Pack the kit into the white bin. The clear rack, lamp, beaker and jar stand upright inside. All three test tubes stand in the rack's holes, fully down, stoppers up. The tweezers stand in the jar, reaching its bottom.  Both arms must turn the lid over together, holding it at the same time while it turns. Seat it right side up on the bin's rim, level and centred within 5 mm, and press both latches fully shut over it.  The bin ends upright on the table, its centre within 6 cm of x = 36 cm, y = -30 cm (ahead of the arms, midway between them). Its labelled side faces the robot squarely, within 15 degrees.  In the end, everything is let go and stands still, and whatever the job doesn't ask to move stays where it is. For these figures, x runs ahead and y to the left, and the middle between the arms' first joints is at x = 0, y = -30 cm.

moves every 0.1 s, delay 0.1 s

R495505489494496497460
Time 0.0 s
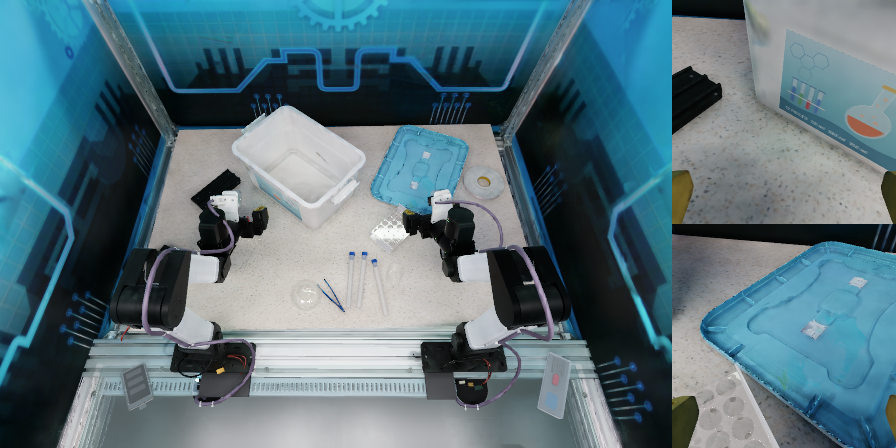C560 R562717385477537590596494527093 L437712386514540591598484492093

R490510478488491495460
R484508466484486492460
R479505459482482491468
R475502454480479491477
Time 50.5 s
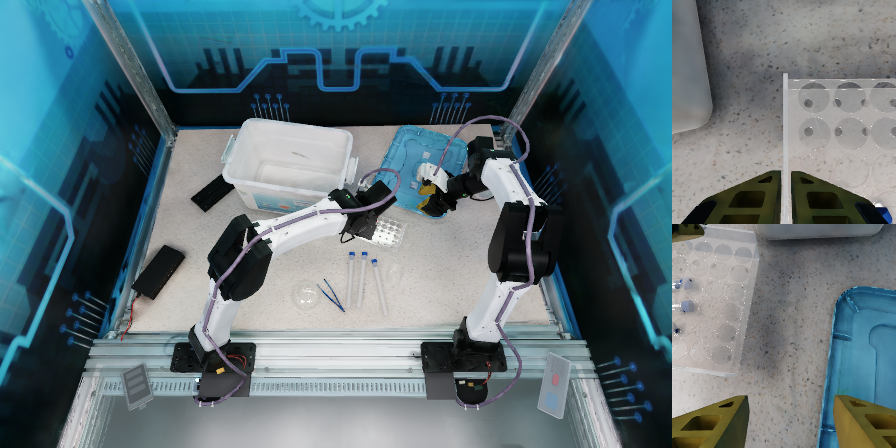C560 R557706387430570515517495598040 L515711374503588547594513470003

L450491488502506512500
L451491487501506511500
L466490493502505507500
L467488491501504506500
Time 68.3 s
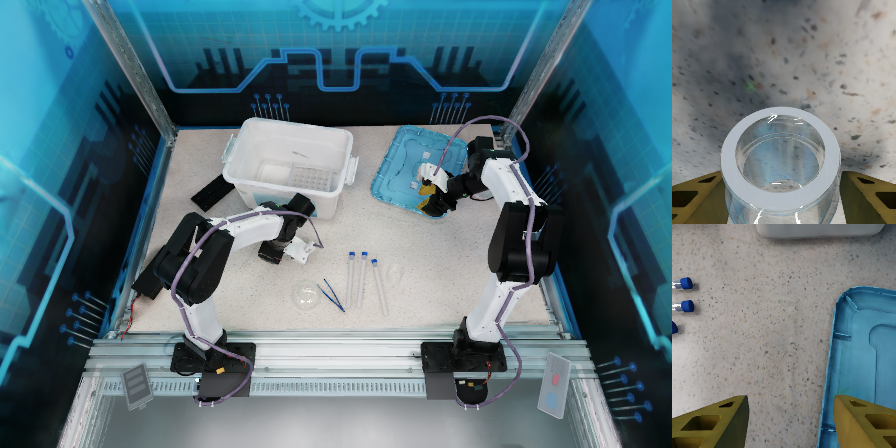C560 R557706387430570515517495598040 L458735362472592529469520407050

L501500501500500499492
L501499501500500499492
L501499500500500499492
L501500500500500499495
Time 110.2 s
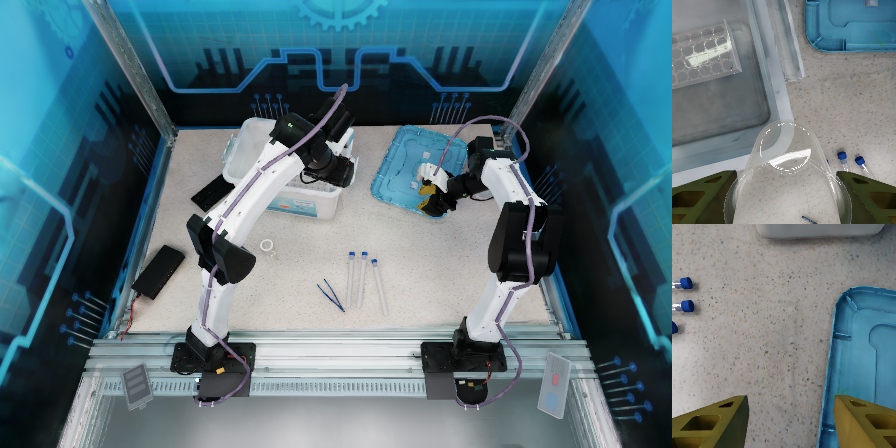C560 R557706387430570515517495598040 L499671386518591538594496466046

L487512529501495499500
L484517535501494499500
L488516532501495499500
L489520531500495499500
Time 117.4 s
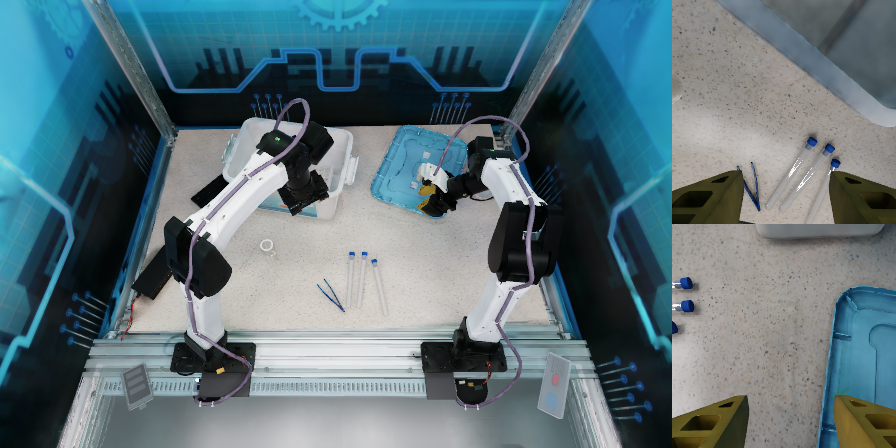C560 R557706387430570515517495598040 L483686373509599514585485550041

L519497458498488491500
L514494471499491492500
L513499473499492493500
L513504473498493493500
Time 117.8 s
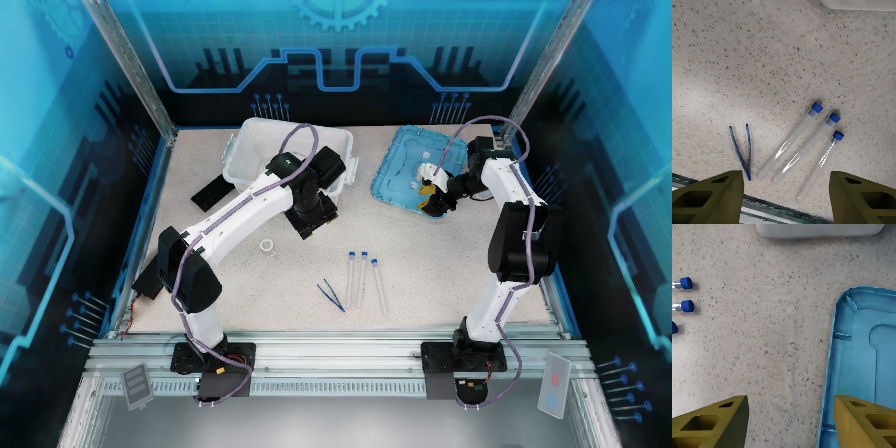C560 R557706387430570515517495598040 L488690361512599509579485559041

L513512467497493494500
L512505473498496495500
L508508478498498497500
L503512481498500499500
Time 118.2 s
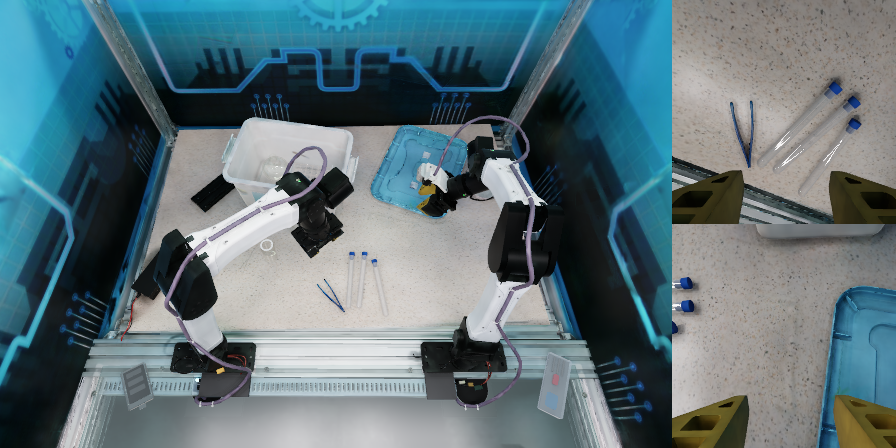C560 R557706387430570515517495598040 L491698353512599504576488564041

L498523477496501503500
L498516480497502503500
L500515483497502502500
L499519486497502503500
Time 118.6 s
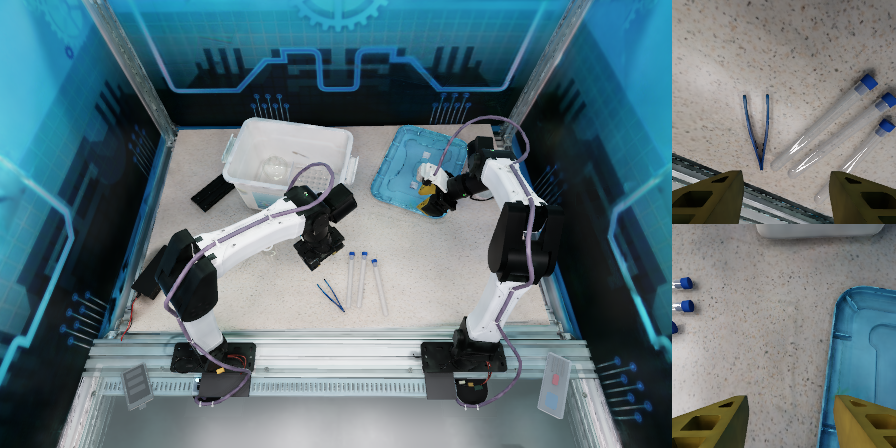C560 R557706387430570515517495598040 L491706348509600499576494564041

L498521487496502503500
L499521488497501503500
L501518492498501502500
L502517493498500501500
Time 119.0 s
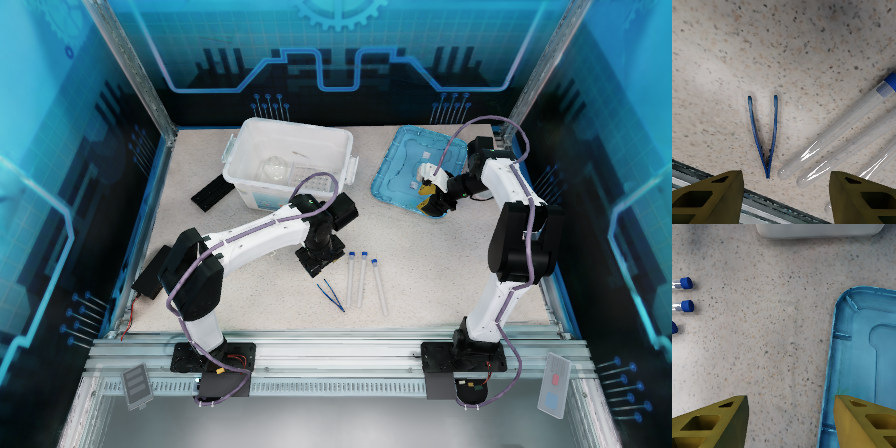C560 R557706387430570515517495598040 L491712346507600496576497564041

L502517495
L501516495
L501512495
L499509494499501502500
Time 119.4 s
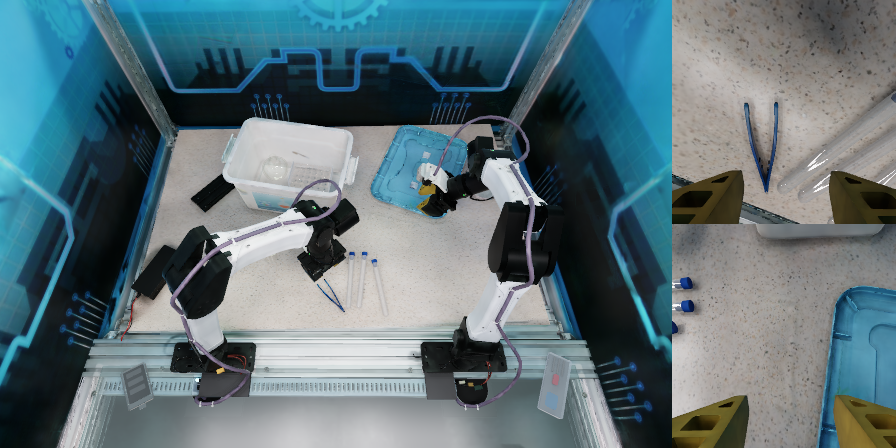C560 R557706387430570515517495598040 L492718345507600495576498565041

L496507492498502503500
L494508491498502504500
L492508490497502505500
L491509489497502505500
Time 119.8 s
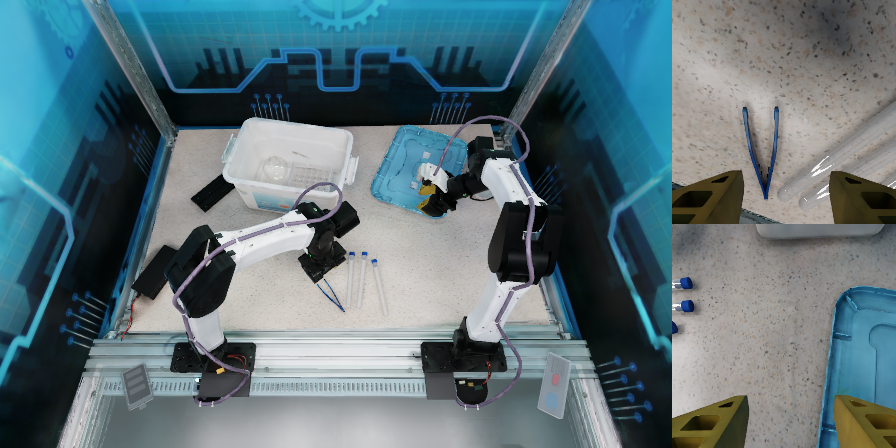C560 R557706387430570515517495598040 L492720345507600494576499565041

L492507490498502504500
L493504491498502504500
L496501493499502503500
L496500494499502502500
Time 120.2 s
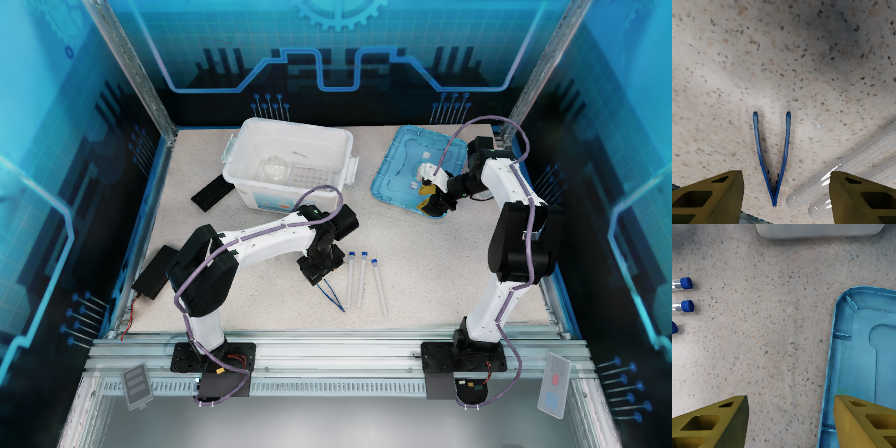C560 R557706387430570515517495598040 L491722344505600493576501565041

L496500494499502502500
L496500494499502502500
L496500494499502502500
L496500495
L496500496
L496499497
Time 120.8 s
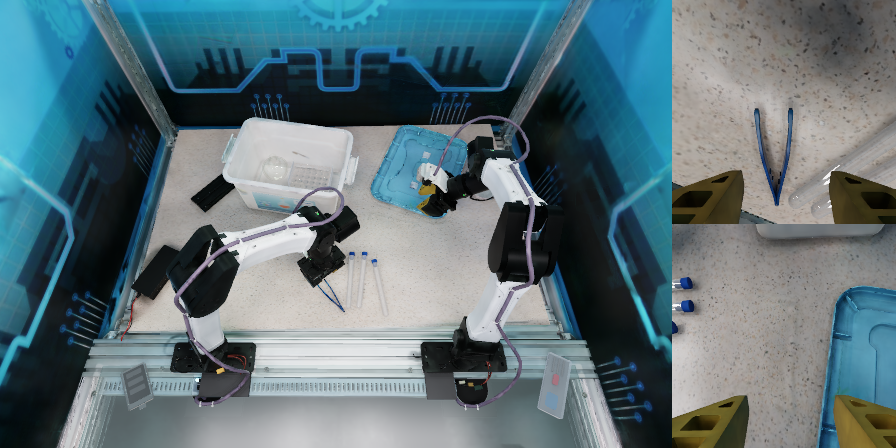C560 R557706387430570515517495598040 L491722343504600492576502564041

L496499498
L496499498
L497499499
L499499499
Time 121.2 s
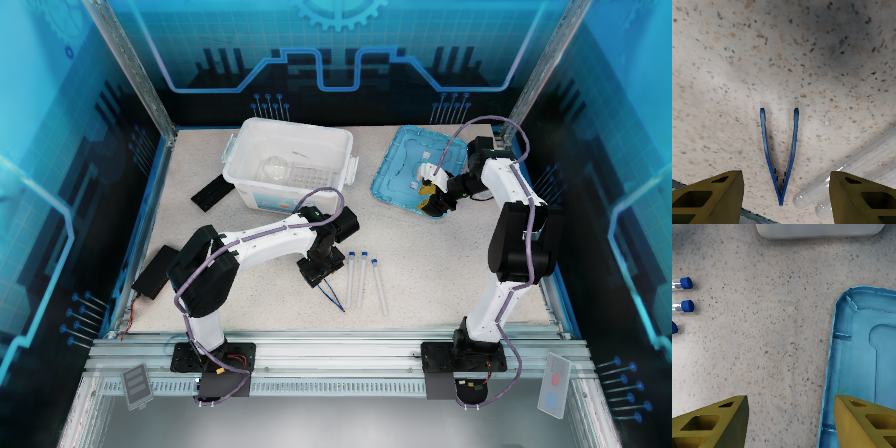C560 R557706387430570515517495598040 L490722343503600491577503564041

hold
hold
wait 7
L511505501498502492500
L522511501495505485500
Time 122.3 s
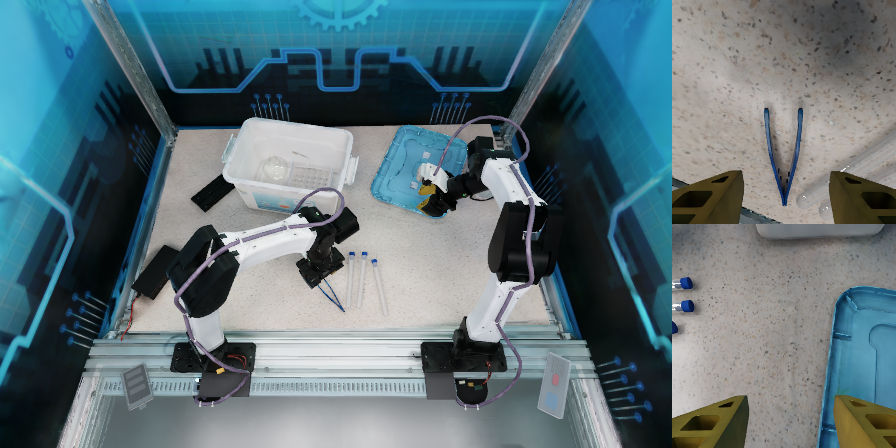C560 R557706387430570515517495598040 L490723342503600491577504564041

L521519500493505484500
L518524502492504484500
L509528504492501489500
L503531504492499493500
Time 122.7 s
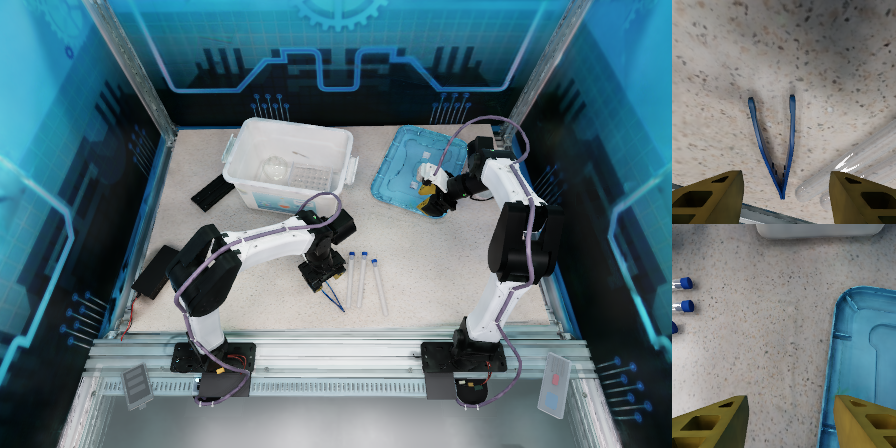C560 R557706387430570515517495598040 L493727340512598484580500560041

L500527504494498497500
L498522504495498499500
L499515505497498499500
L499513504498498500500
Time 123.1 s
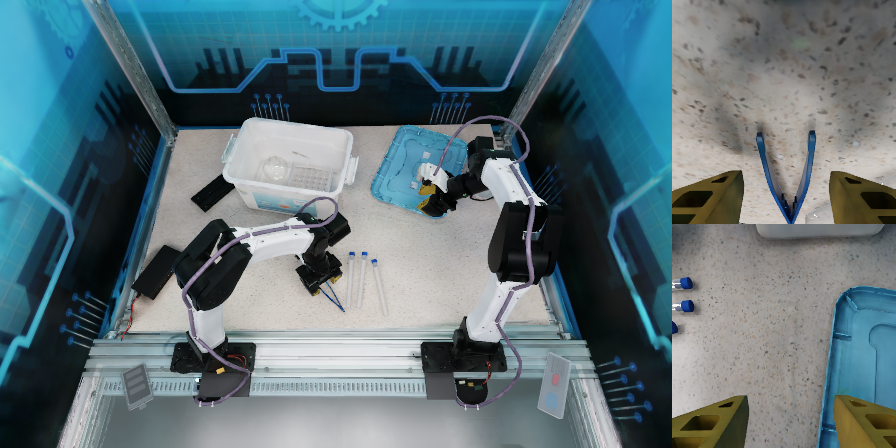C560 R557706387430570515517495598040 L491734340513597478580503561041

L500511504
L500510504
L501510504
L501510504
L501510504499498500495
L501510504499498500495
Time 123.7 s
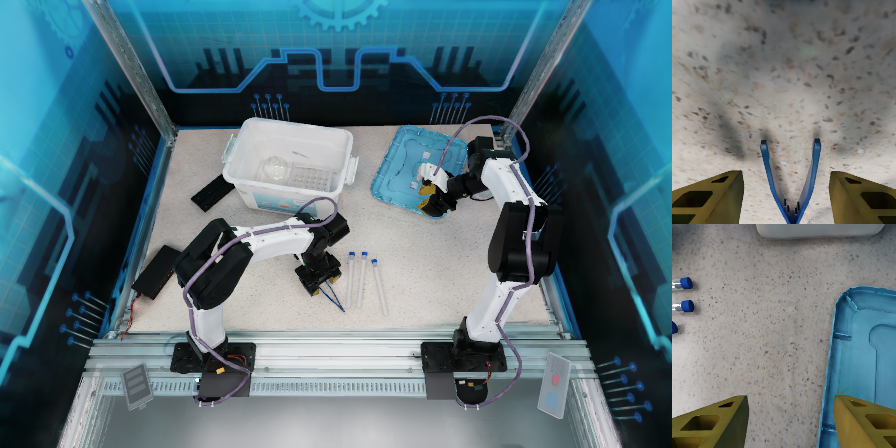C560 R557706387430570515517495598040 L490734340513597478579504561040

L501508503499498500492
L501504502499498499492
L501501501499499499492
L501500500499499499492
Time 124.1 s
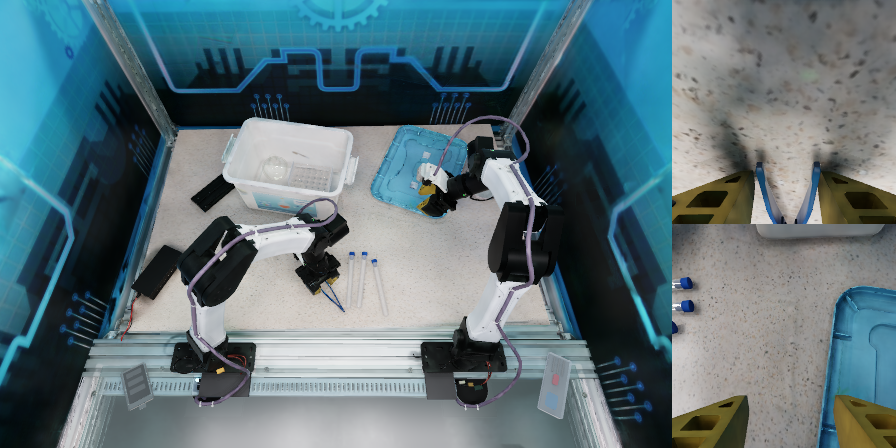C560 R557706387430570515517495598040 L490737341513596477579504562029

L501500500500499500492
L500500499500500500492
L500500499500500500492
L500500499500500500492
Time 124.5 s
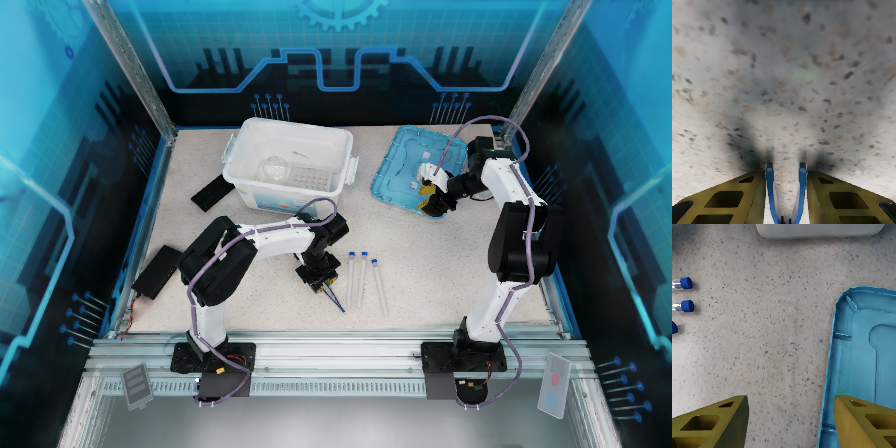C560 R557706387430570515517495598040 L490737341514596477578504562017

L500500500500500500494
L500500500500500500495
L500500500500500500495
L500500500500500501495
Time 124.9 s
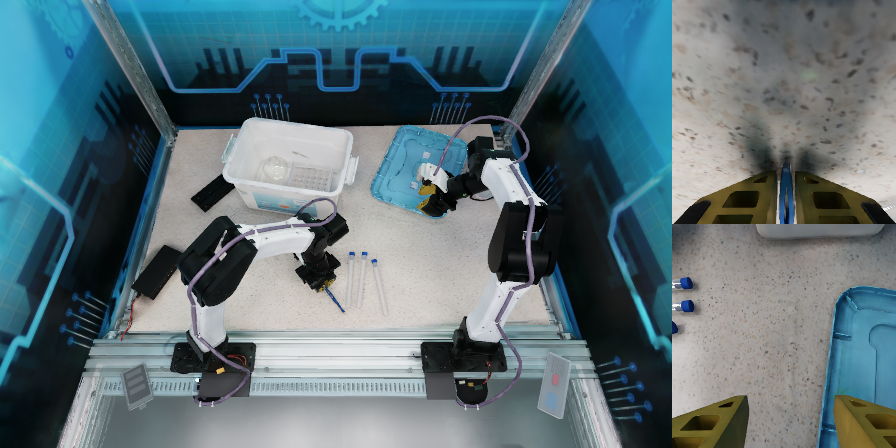C560 R557706387430570515517495598040 L490737341514596476578504562006

L500500500500500501495
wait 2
L497496498499500502506
L494492495498500503500
L493483494498500503500
L493475494498500503500
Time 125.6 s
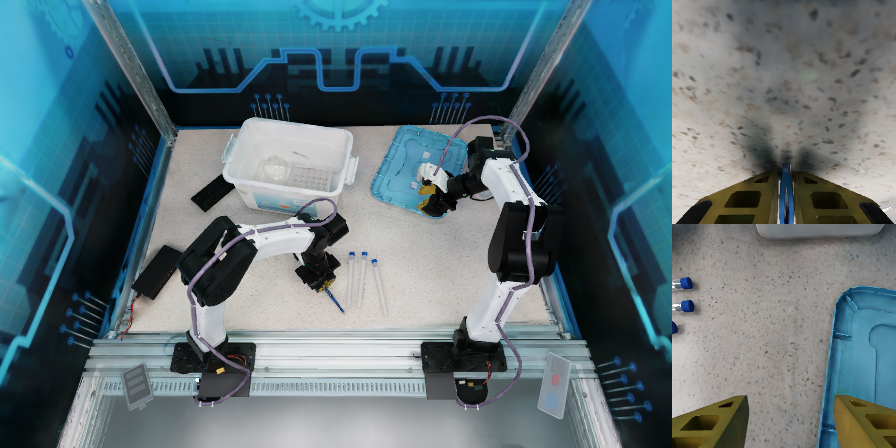C560 R557706387430570515517495598040 L490737341513596476578505562005

L497468498
L502463502
L505463505503500497500
L505466506505500496500
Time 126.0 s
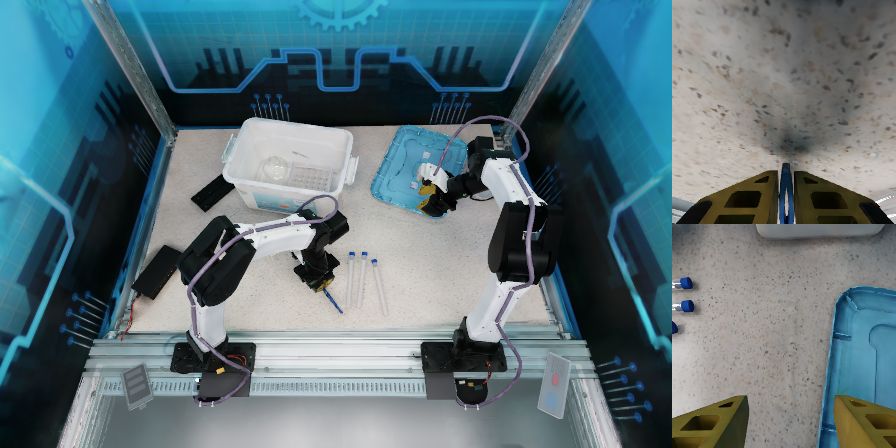C560 R557706387430570515517495598040 L489733340510596473578509562005

L503472504504500496500
L503477503503500497500
L502480503503500497500
L502480503503500497500
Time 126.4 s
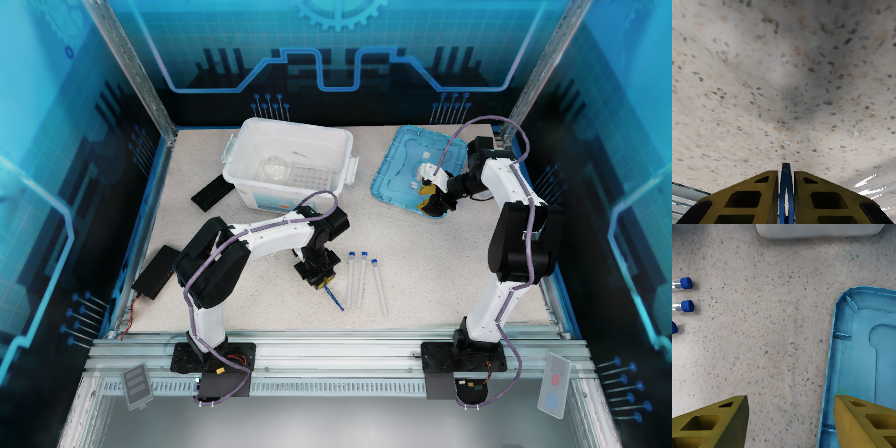C560 R557706387430570515517495598040 L490730341511596474578507562005

L503480503503500497500
L503481503503500497500
L503483503503500498500
L501489502
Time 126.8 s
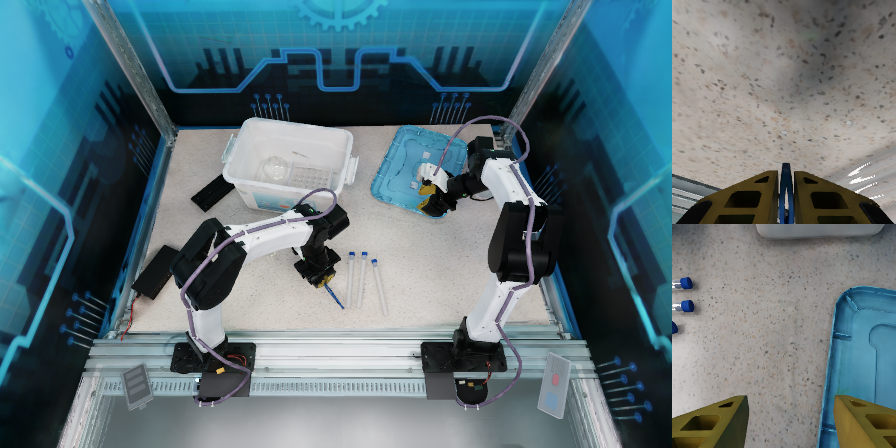C560 R557706387430570515517495598040 L490727341513596476578505562005

L499496500
L498501499
hold
hold
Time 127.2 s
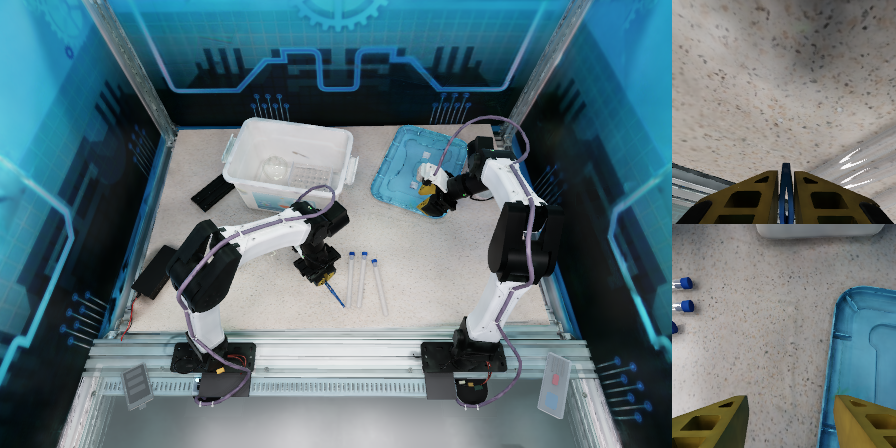C560 R557706387430570515517495598040 L490725341514596476578504562005

hold
L487485504506501507500
L475468507511502513500
L475460514517503513500
L479460519522504511500
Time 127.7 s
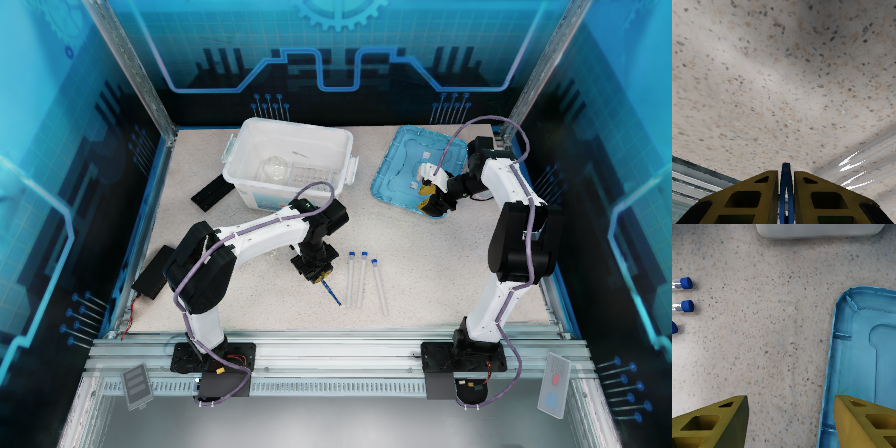C560 R557706387430570515517495598040 L488720343509598481578505562005

L478470518524505511500
L475478519525505513500
L473480522526505513500
L471481524527506514500
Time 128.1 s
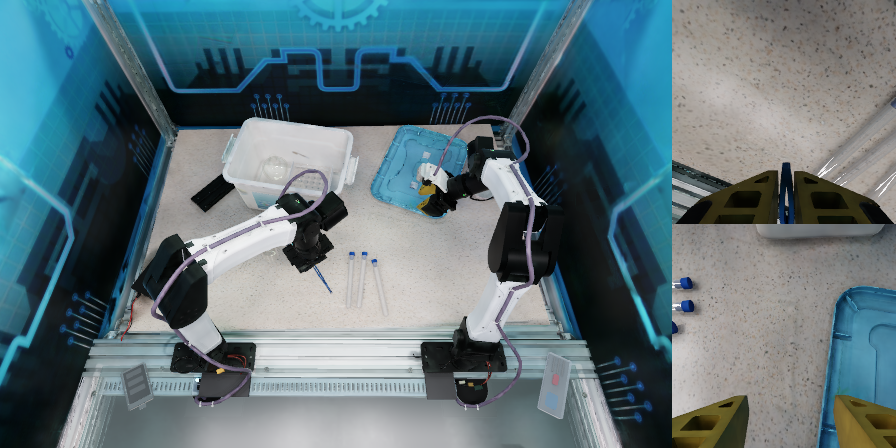C560 R557706387430570515517495598040 L483707347501600505580496559005

L469483524527506515500
L468485524527507516500
L470486525527506516500
L473484527528506515500
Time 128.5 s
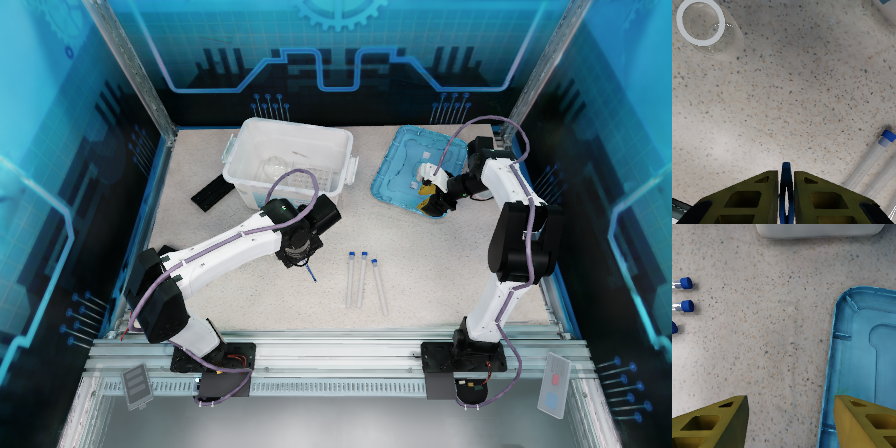C560 R557706387430570515517495598040 L475699350490595528583493555005

L476483529529506515500
L478482529530506514500
L481481529531506514500
L484480529532506513500
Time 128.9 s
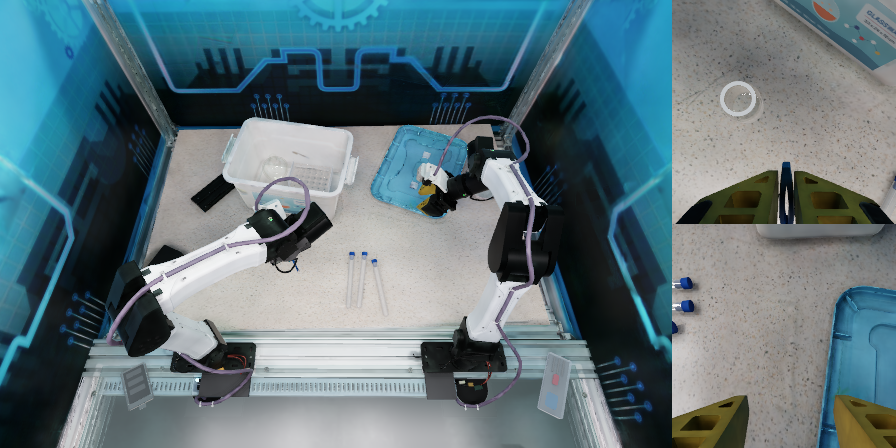C560 R557706387430570515517495598040 L467694354480584550587492548005

L486478528531505512500
L487478526531504512500
L489478522528502511500
L490480519526501510500
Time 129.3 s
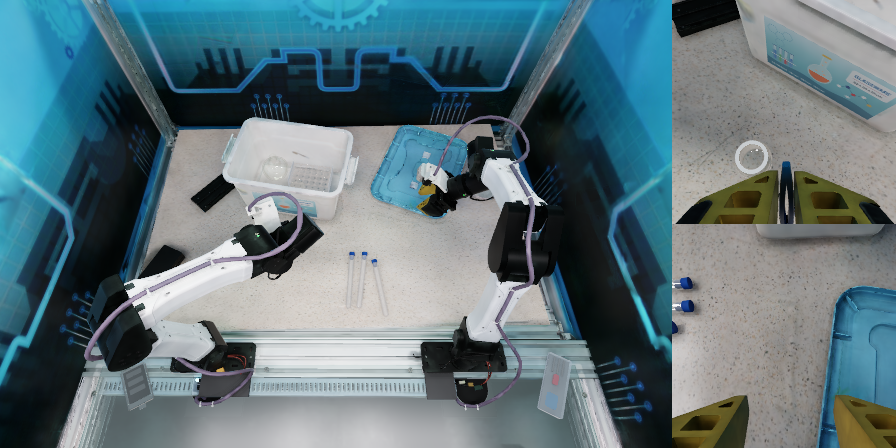C560 R557706387430570515517495598040 L462689357475567570591491541005

L491482516523499509500
L491484513521498509500
L492487509519498508500
L493490507517498508500
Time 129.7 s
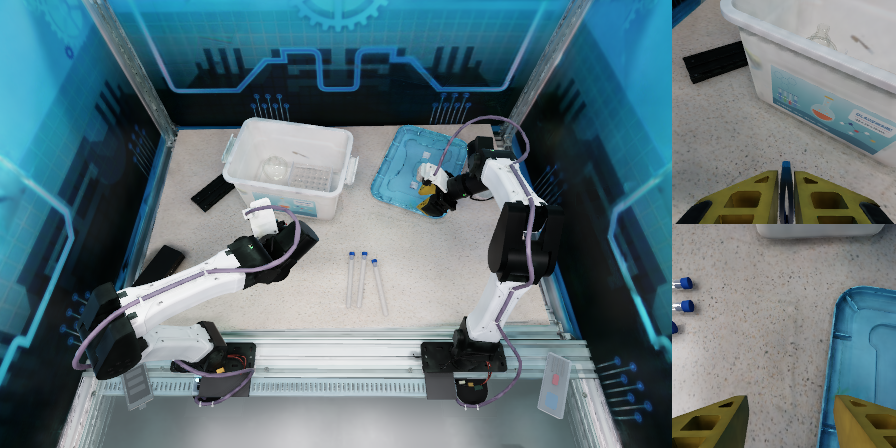C560 R557706387430570515517495598040 L459686359471552580592492538005

L494492505515498506500
L496493505514498505500
L497493505514498504500
L497492505514498504500
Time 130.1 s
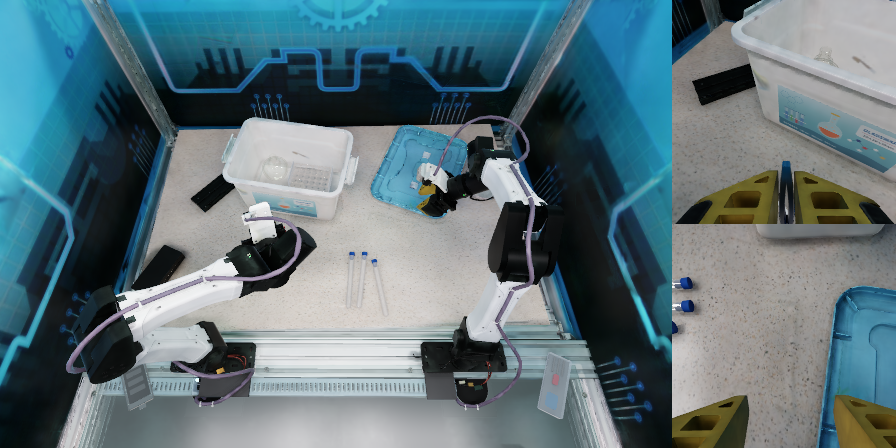C560 R557706387430570515517495598040 L457686359468542585592494538005

L498491505514498503500
L498490505514498503500
L498496504513498502500
L498501503512497502500
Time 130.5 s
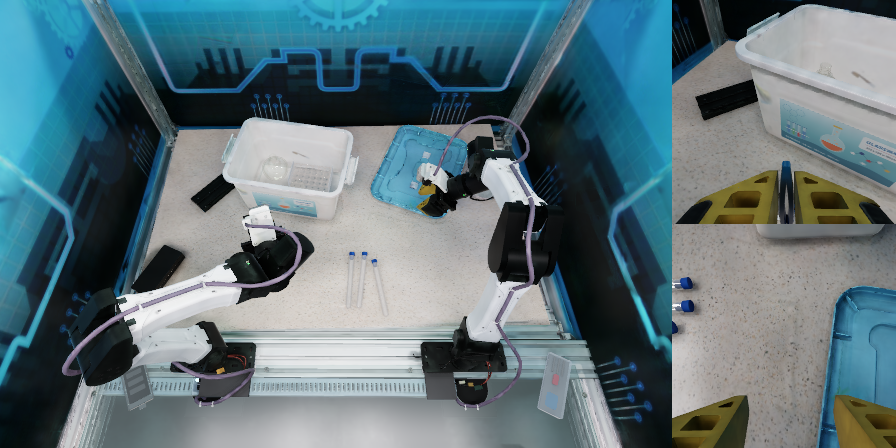C560 R557706387430570515517495598040 L457686359467534588593494537005

L498505502509498502500
L498505501506498501500
L498505500504498501500
L498506500503498502500
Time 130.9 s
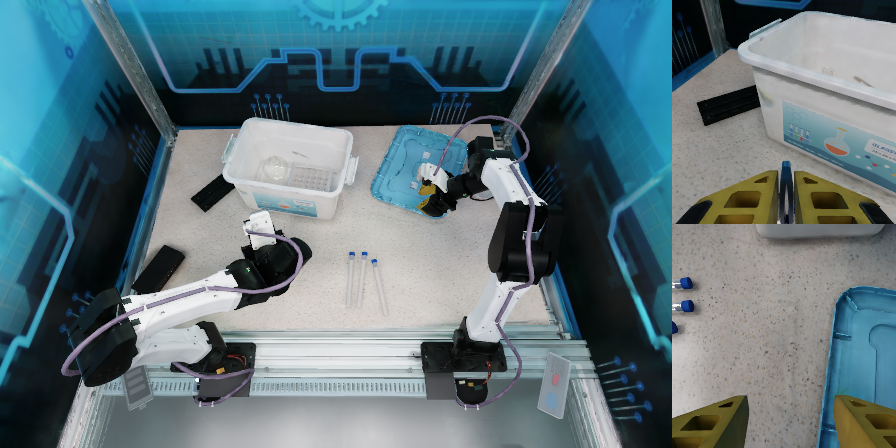C560 R557706387430570515517495598040 L456688359466529589593494537005

L497508499502498503500
L497511499501499503500
L497510499501499503500
L498509499502499502500
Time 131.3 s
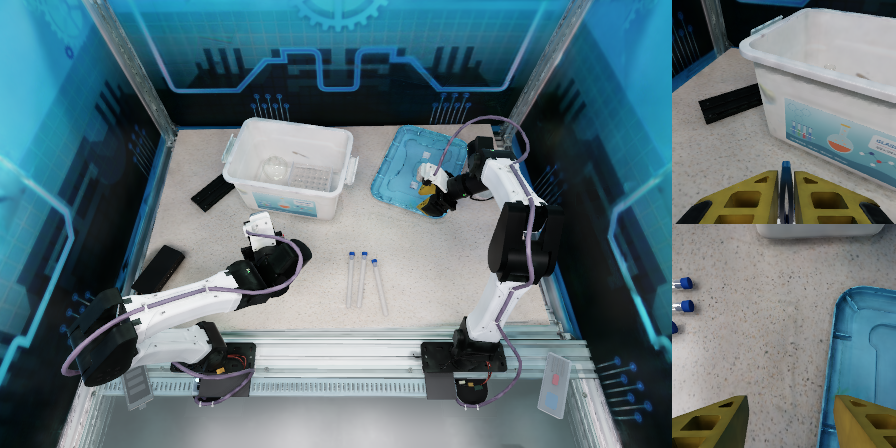C560 R557706387430570515517495598040 L456689358466530589593496537005

L499506500
L500504501
L500503501503499501500
L501502501503499501500
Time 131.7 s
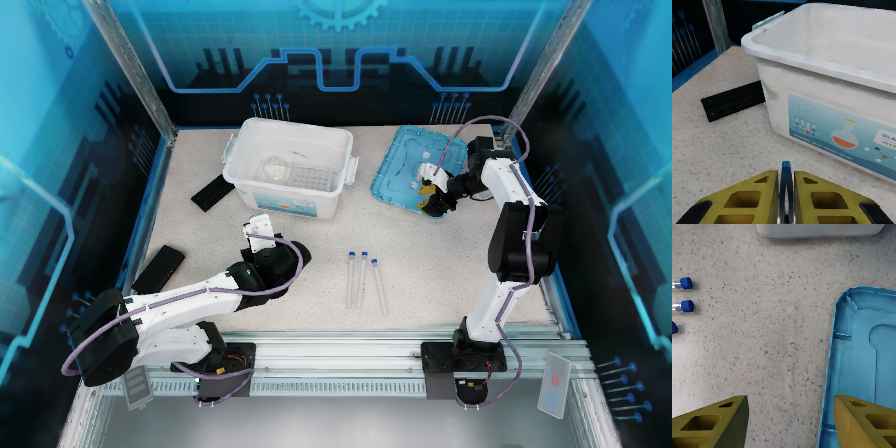C560 R557706387430570515517495598040 L455691358466530589593497537005

L500503501502499501500
L500502501
hold
hold
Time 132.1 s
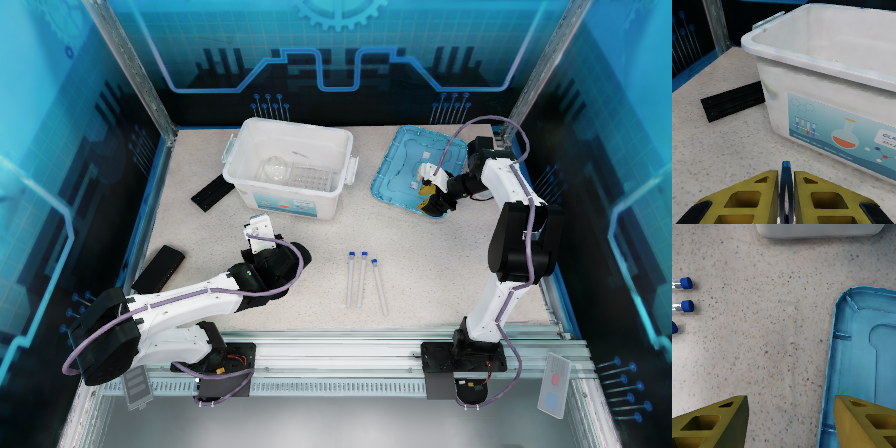C560 R557706387430570515517495598040 L455691358465529589593497537005

hold
hold
hold
hold
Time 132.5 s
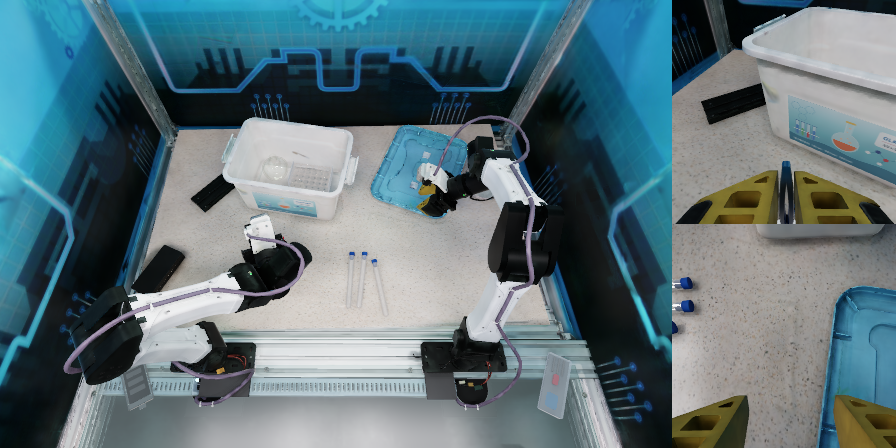C560 R557706387430570515517495598040 L455691358465528589593497538005

hold
L502501501502500498500
L504501502504499496500
L504505503504499495500
L505506503504500495500
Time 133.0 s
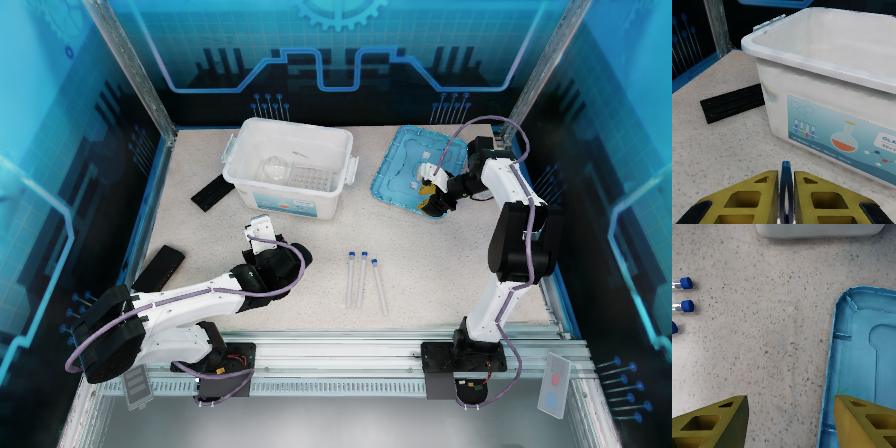C560 R557706387430570515517495598040 L456692358465527590592496538005

L504510503503500495500
L503513503503500495500
L503517503503500496500
L503519502502500496500
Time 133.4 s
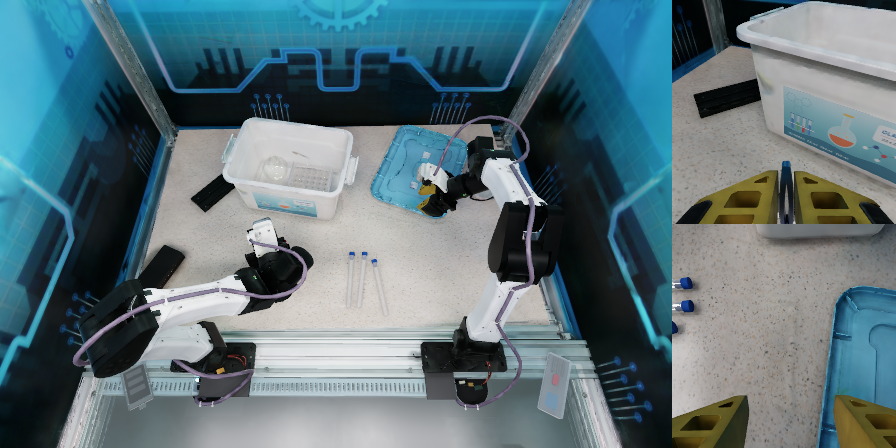C560 R557706387430570515517495598040 L456697358465526590592493538005

L503520502502500496500
L504517503503500495500
L503511502503500495500
L503508502502500496500
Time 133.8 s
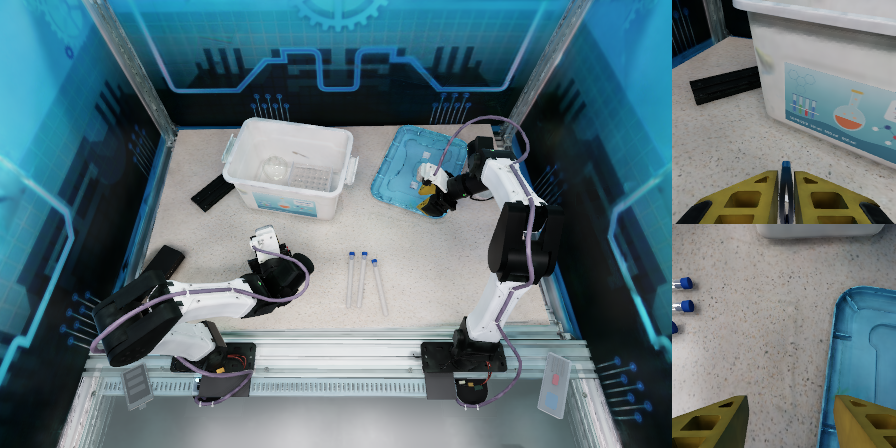C560 R557706387430570515517495598040 L456705358465526590592494538005

L502506502502500497500
L501509501
L500507500500500499500
L500505500500500500500
